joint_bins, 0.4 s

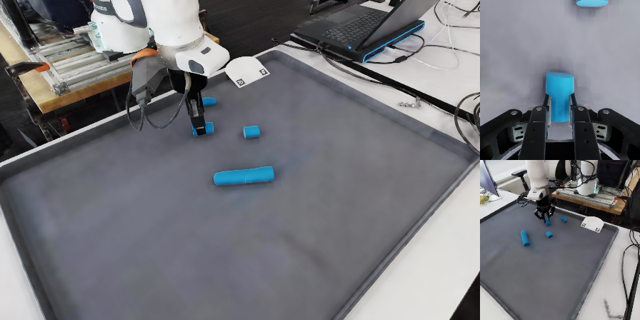R joints -42 23 28 -145 -23 167 -54, 450 -52 21, 4 8 -100, 87 -50 0, 21. Camera 926 -347 478, -53 46 -71, 65 76 1

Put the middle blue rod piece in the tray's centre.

126 127 131 128 130 127 127 178
